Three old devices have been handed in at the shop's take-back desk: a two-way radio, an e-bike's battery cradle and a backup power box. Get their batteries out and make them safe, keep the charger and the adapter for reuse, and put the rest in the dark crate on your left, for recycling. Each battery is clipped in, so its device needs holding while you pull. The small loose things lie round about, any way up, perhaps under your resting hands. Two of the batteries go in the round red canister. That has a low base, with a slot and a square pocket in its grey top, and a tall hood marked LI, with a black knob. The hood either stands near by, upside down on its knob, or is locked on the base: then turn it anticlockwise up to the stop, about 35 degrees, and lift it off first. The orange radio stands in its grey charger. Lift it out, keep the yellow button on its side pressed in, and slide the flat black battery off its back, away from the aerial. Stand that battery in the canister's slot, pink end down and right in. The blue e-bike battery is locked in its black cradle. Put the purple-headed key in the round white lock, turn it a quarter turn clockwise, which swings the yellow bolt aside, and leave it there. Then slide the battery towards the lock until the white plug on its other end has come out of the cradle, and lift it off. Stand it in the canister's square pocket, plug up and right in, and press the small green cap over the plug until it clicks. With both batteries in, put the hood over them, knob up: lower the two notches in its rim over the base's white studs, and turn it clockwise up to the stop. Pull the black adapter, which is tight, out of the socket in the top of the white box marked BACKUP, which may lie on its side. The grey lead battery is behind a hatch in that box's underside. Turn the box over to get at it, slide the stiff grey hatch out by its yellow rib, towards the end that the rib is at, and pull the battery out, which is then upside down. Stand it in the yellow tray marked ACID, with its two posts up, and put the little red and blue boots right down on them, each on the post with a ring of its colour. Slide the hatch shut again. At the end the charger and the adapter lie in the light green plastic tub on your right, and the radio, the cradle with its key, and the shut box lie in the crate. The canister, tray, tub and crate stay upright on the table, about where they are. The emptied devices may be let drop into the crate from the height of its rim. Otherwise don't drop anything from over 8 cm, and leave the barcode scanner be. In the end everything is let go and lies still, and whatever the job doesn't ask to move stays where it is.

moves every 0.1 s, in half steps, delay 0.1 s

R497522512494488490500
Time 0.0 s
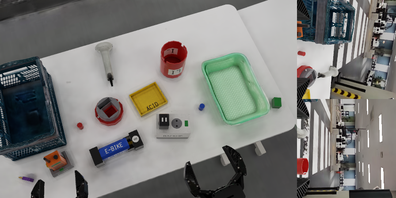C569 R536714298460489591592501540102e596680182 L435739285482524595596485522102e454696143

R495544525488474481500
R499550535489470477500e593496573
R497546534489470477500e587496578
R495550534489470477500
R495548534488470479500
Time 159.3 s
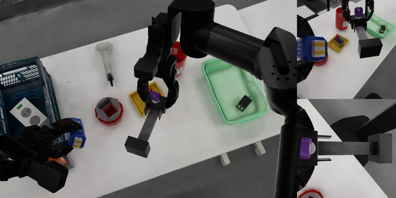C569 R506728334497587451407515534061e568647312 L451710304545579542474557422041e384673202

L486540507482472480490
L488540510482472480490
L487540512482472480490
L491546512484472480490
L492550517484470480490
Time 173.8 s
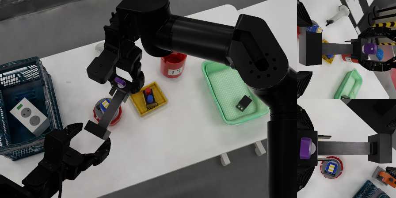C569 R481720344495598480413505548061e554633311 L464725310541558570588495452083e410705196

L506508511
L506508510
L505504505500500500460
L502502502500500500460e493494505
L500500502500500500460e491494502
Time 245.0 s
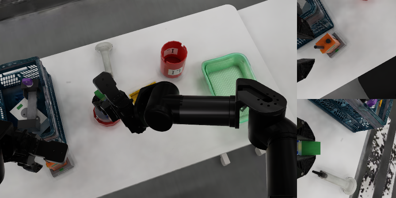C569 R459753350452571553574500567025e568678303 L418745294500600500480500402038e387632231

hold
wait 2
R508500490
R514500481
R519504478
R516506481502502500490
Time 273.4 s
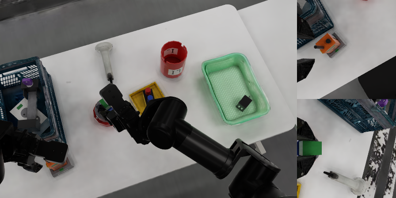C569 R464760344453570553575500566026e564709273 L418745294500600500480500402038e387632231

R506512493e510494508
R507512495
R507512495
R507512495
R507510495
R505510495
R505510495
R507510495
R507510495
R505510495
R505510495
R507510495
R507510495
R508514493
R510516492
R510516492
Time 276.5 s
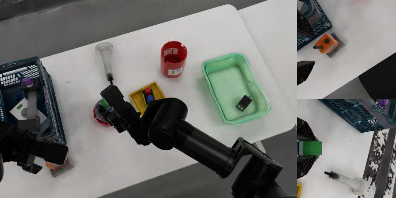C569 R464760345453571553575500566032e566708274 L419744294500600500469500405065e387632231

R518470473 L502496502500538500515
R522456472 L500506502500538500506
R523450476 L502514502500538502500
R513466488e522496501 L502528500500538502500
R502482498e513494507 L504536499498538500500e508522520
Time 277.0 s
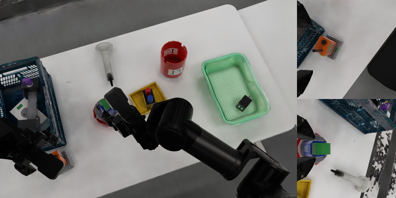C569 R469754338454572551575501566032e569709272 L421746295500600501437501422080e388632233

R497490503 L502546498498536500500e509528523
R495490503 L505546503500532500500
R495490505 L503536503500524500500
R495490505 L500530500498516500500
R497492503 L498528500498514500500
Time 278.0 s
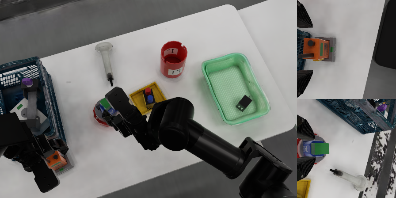C569 R469753338454572552575500566032e571708273 L422760296500600501415500448080e393638241

L500516498498508500500
L496510499
L500504498
hold
hold
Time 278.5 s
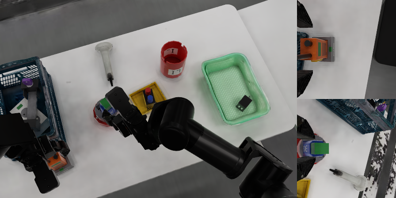C569 R469753338454572552575501566032e571708273 L422762296500600500413500451080e394640243

L500522498
L501538496
L499542494500502500500
L498530498
L498524500
L498520500
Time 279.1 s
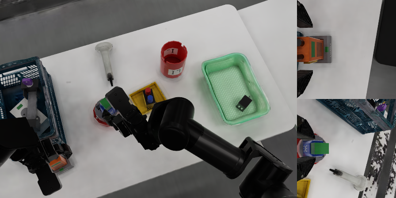C569 R469753338454572552575501566032e571708273 L422769296500600500412500452080e395644245

L498520500
L498518500
L498516500
L498516500
L498516500
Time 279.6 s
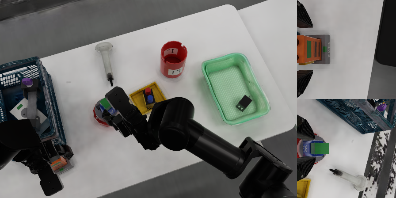C569 R469753338454572552575501566032e571708273 L422773296500600500412500452080e396646246

L498510500500500500460
L498504500500500500460
L500500500500500500460
L500500500500500500460
L500500500500500502460
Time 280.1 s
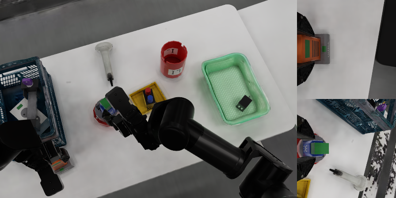C569 R469753338454572552575501566032e571708273 L422775296500600500412500452048e397647246

L500500500500500502460
L500500500500500500460
hold
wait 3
R492490482492500510540 L500470500
R483480466483498521540 L500440500
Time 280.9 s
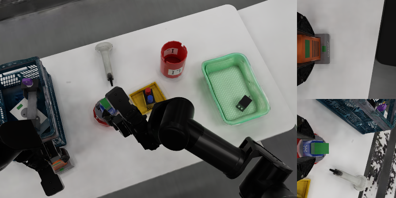C569 R468751337451571551575504566041e571708272 L422773295500600499412500452048e396645245

R490488471486498517532 L501448504
R492486472484500517514 L503446503505500495490
R484480460478500524500 L505434497506500491490
R489486473486500517500 L502450502505500495490
R490488469486500517500 L507466497513500486490e468494448
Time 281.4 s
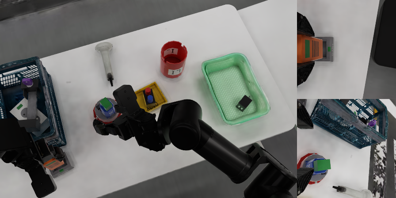C569 R465747330439568540572526565073e574710268 L422759294503600502413504451048e390639236

R484480460480500524500 L509468486520498474490e453502416
R481478453476500527500 L508462481523496468490
R483478453476500527500 L512458484523498470490
R481474453476500527500 L510460484523496470490
R481474453476500527500 L508462481523496470490
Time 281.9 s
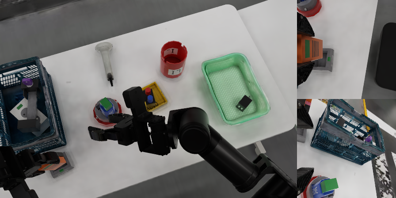C569 R460740319424558527562554557073e577712261 L424751290528593522419535453048e381639217

R480474453476500527500 L507462479523498470490
R480476453476498527500 L508460481523498470490
R480476453476498527500e513504470 L506462483523496470490
R481476455476500527500e513504468 L506462481523496470490
R484482452476500527500 L506462481522496472490
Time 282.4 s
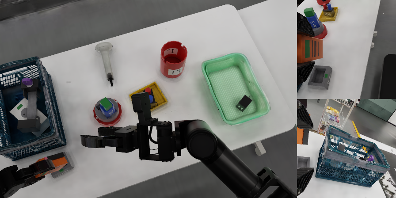C569 R455732308410541516544578544073e578714253 L426742285551576540434565461048e378644196

R482480449476500527500 L506462481523496470490
R482478451476500527500 L506462481523498470490
R481474453476498527500 L503466478520496472490
R481476453474498527500e506502473 L504464480521496470490
R481478455474500527500e508500473 L505464478523496470490
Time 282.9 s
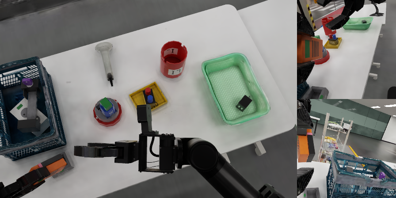C569 R450724297402519509521594526073e579715245 L428731280567550555456587476048e380648182

R480484449476498526500 L503468478520496472490
R482482449476498526500 L502470480520496472490
R489490467484500517500 L501482488512498484490
R489492473487500514500 L499486487509498486490
R487488473486500515500e507498495 L502478490514498483490
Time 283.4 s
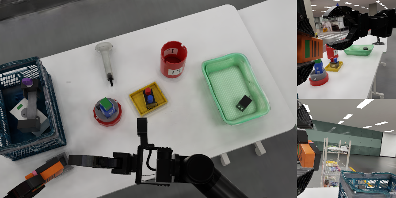C569 R447719288400502507503599511073e579716239 L429724276574526562476596489048e381650177

R486488468484498515500e510498500 L501484488511498486490
R492498472490498510500 L502488490508498490490
R495498487495498505500 L499486494508498490490
R497504493 L502488492508498490490
R497502495 L502488492508500490490
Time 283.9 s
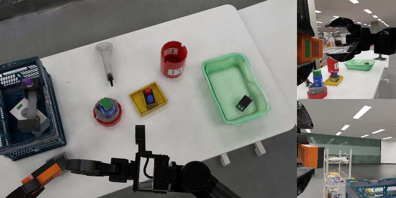C569 R445717284400495506495600503073e580716238 L429720274575512566487599497048e381651177

R499502496e511496515 L504488493508500490490
R499502496e513496515 L501488494508498490490
L501492494506500491490
L501496496
hold
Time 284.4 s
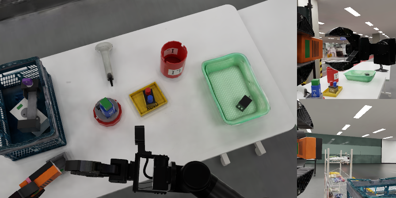C569 R445718284400495506495600503073e581715240 L429718272575502566495600503048e381651178

hold
hold
hold
hold
hold
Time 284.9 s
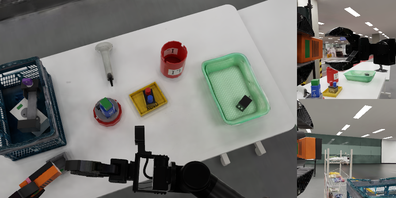C569 R445718284400495506495600503073e580715240 L429718272575502566495600503048e381651178

hold
R484500501
R467500501
R457498501
R455498501498502498500
R461498502e479502522
R467498499e487500530
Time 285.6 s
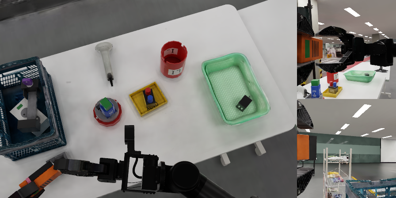C569 R436717284400495507495600502073e574717242 L429717272575502566495600503048e381651178

R476502499
R480500498
R488500499500500500460
R496502501500500500460e500498510
R498502500500500500460e502498509
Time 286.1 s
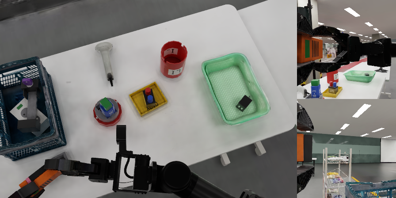C569 R432717284400495507495600502050e572717245 L429717272575502566495600503048e381651178

R500500500500500500460
R500502500500500500460
R500502500500500500460
R507502506
R515502514
R531502529
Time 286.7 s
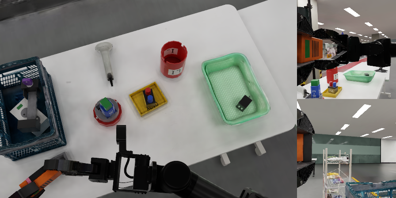C569 R433717284400495506495600502050e574716247 L430717272575502566495600503048e381651178

R540502541 L498502502
R544502544e536486532 L498500502
R539502537e533486530
R529498527
R515496514
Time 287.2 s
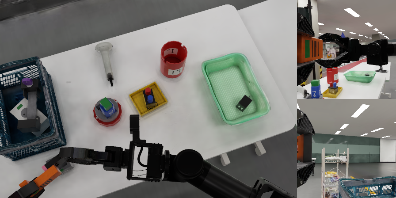C569 R442718293400495507495600502050e580714252 L429717272575502566495600503048e381651178

R515498514
R515498516
R517498516
R514498513
R512496513
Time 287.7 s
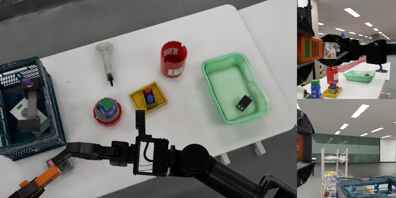C569 R446718296400495507496600502050e583713253 L429717272575502566495600503048e381651178

R512496513
R514498513
R510498510
R505498507
R501496504
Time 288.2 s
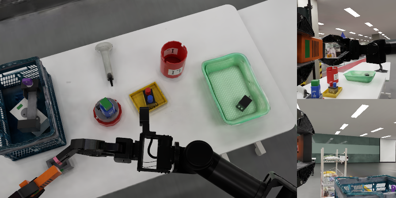C569 R448718298400495507496600502050e584712256 L429717272575502566495600503048e381651178

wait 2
R498490530508500490490 L485510521497494514490
R496480558519500479490 L472518543496490528490
R496472554517500485490 L477502542502492521490
R495472552517500485490 L478500544502492521490
R494480558519500479490 L471512549498490528490
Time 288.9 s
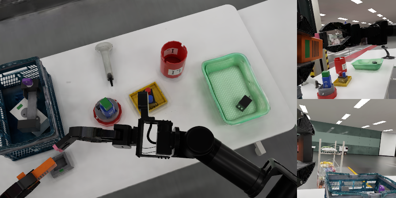C569 R447716308401508507509599513050e583709264 L424722279569517570478597498048e381651177

R495478552516500485490 L477500540500494520490
R495482552518500483490 L476502544499492522490
R495490560522500476490 L470514555497490532490
R495488571524502473490 L466510564498488536490
R495494569524500473490 L466510564498490536490
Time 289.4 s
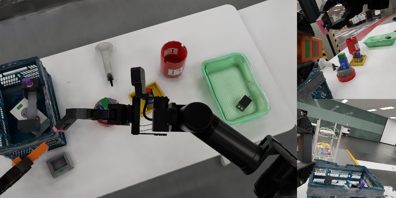C569 R446712323404526510528591529050e579704276 L415727292554537575453588492048e381650178

R497504561524500473490 L468510563499490535490
R499510561526500473490 L466512562498490536490
R499518553524500473490 L467514560498490536490
R499522551524500473490 L468512563498488536490
R499528545524500474490 L468514563496488536490
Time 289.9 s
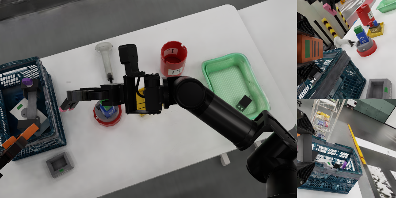C569 R446716338413546519549573547050e573696288 L405732307530554579428567482048e379648187

R499534545524500473490 L470516561497490534490
R499542541522500472490 L466514562497490534490e498508557
R500542539524500473490 L463518559496488536490e500514557
R505552534524500473490 L464516564496488536490
R504558529522498472490 L468516563496490536490
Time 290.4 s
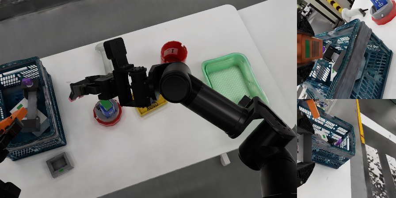C569 R447727350427561532565547560050e567692294 L395737322502563578413540470048e379648203

R505566524522500472490 L467514560497490534490
R506568522522500474490e472506498 L465516558497490534490
R502548509512500484490 L477508540499494522490
R505550505512500484490 L478508536500494520490
R508564510517500479490 L470512543496490526490
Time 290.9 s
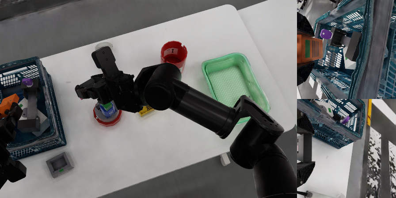C569 R450741355440568543572523566050e561691294 L387740334480563575409516462048e382649220

R505560503514498483490 L479510540497492524490
R505556507514500483490 L483526531498494518490e520530539
R508564512516500481490 L482546525499496514490e523542538
R503560505514500483490 L488548518500496510490
R502530500506500491490 L492552510501498506490
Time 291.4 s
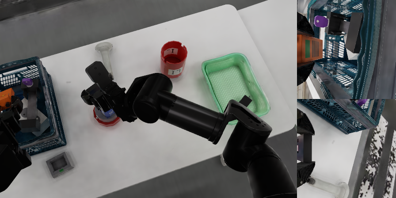C569 R452757358452570552574501567050e557693293 L383748342466560573410501457048e387655230

R498506498 L497566503
L498552498
L498534498
L497524503
L502516502500500500514
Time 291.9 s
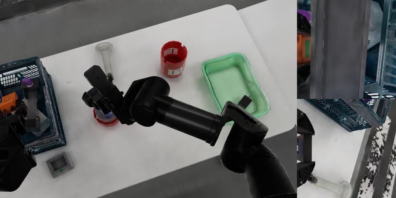C569 R452758358452571552574500567050e556693293 L382760342465560572410500457048e391662234

L500504502500500500514
L501498504502500500512
L501498504502500500506
hold
hold
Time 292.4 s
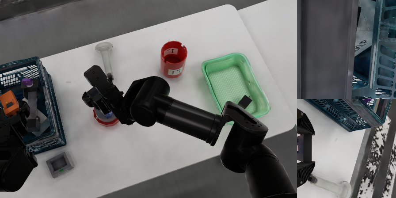C569 R452758358452571552574500567050e556693293 L382760342465559573410500457060e391663235

hold
hold
L504480493
L507464487
L507458487
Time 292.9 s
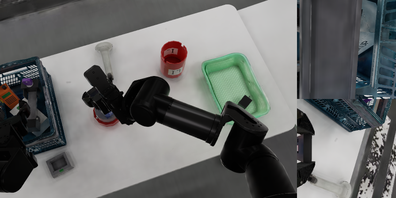C569 R452758358452571552574500567050e556693293 L382757341465559573410500457060e390661234

L506478491
L504484493
L504482491
Re502490509 L502480492
Re502490509 L504484493
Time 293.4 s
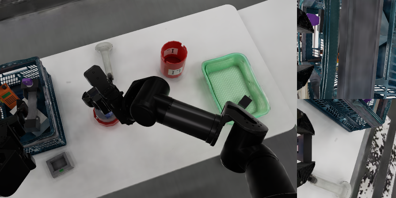C569 R451758357452571552574501567050e556693293 L384751339465559573410500457060e387657230

R503502503 L502486492
R502504502 L501486494
R500504498 L501486494
L501490494
L501496496
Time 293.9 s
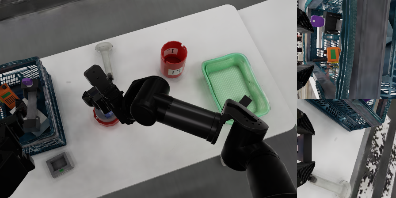C569 R452758358453571552574500567050e556692294 L385748338465559573410500457060e386655229

hold
hold
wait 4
R517502489488502499490
R532502476476502499490
R525498489484502499490
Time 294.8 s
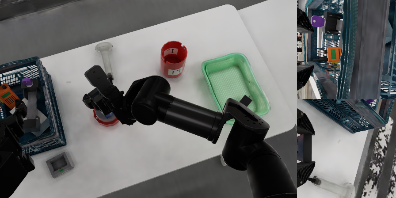C569 R454759354453575546574506567050e557692294 L384748338465559573410500457060e386655228

R511504498494502501490
R503516495
R503520495
R505522497
R502516500
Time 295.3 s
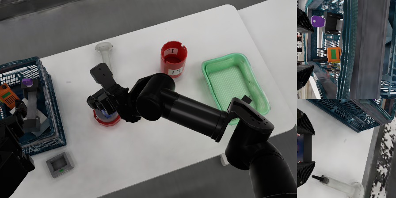C569 R456760355453576545575507566050e559692294 L384748338465559573410500457060e386655228

R502510502
R499506504
R499504506
R498504498506500501490
R498506489512500501490
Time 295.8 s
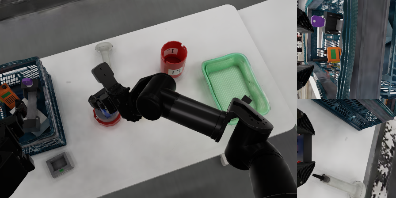C569 R456761356453575546575507565050e559692293 L384748338465559573410500457060e386655228

R502512482510498500490
R502514482510498500490
R503512486512500501490
R500514482512498501490
R501512486
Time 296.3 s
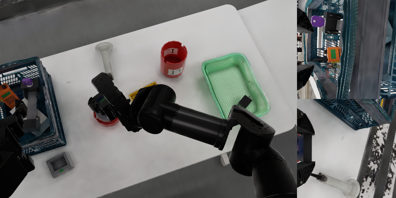C569 R456762354452569555575499566050e562695291 L384748338465559573410500457060e386655228

R503512488
R504512493
R504512493
R504510493
R504510493
R504510493
R503510495
R503510495
R503510495
R503510495
R503510495
R503510495
R503510495
R503496495
R503482495
R497474503
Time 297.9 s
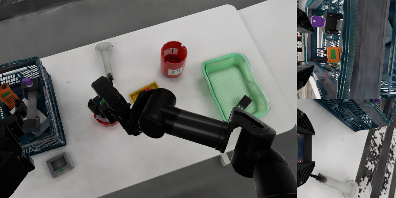C569 R457763352452570554574499567050e562696291 L384748338465559573410500457060e386655228

R486464519500500502490
R480468528
R478474528
R483482523502502500490
R483484523
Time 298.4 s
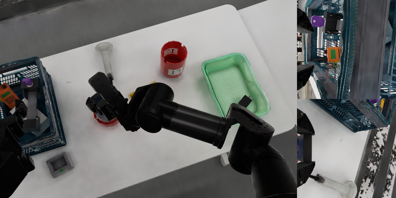C569 R454760354453571553574499567050e560694292 L384748338465559573410500457060e386655228

R483482523500500502490
R485482521
R488482520
R489482514
R491484512
